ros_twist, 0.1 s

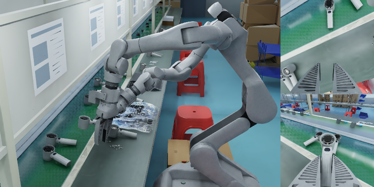R 603 238 130, 72 41 -56, 51 -86 2, 35. L 506 534 185, 19 11 -98, -39 -90 -18, 41. Camera 157 1777 865, 13 -93 -34, -99 -14 0

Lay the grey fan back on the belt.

right_twist: {linear: {x: 0.097, y: -0.091, z: -0.005}, angular: {x: 0.01, y: 0.01, z: -0.07}}
right_gripper: {position: 0.028}
left_twist: {linear: {x: 0.000, y: 0.000, z: 0.000}, angular: {x: 0.00, y: 0.00, z: 0.00}}
left_gripper: {position: 0.042}
